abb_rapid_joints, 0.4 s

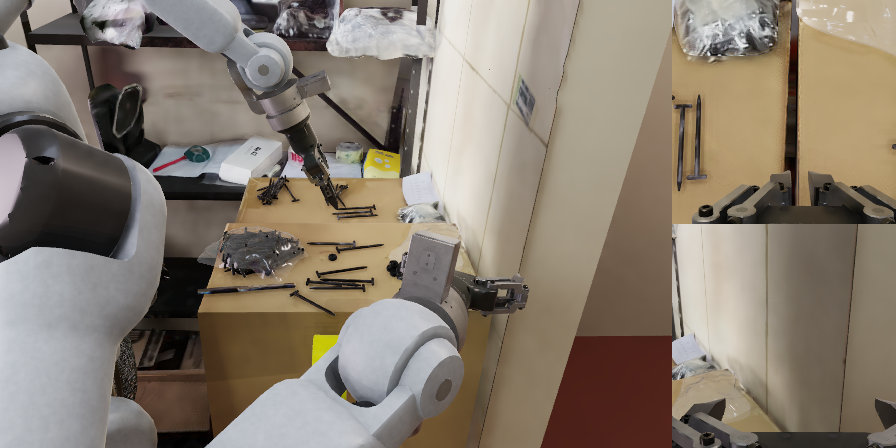R joints -104 58 70 133 43 -32 -22, 425 -334 198, 93 28 -24, 28 -96 -1, 102. L joints -58 -72 122 -92 -131 26 3, 574 55 89, 31 -29 -91, -68 -73 0, 13. Camera -141 -630 595, 63 60 -49, 69 -72 1
T_ROB_R: MoveAbsJ [-104.1,57.6,69.9,133.5,42.8,-32.2,-22.4], vmax, fine, tool0;
T_ROB_R: g_MoveTo 101.8;
T_ROB_L: MoveAbsJ [-58.3,-71.9,121.6,-91.5,-130.7,26.4,3.4], vmax, fine, tool0;
T_ROB_L: g_MoveTo 13.2;

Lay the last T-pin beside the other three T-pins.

T_ROB_L: MoveAbsJ [-61.4,-71.3,120.6,-101.1,-133.3,23.4,-1.7], vmax, fine, tool0;
T_ROB_L: g_MoveTo 13.8;
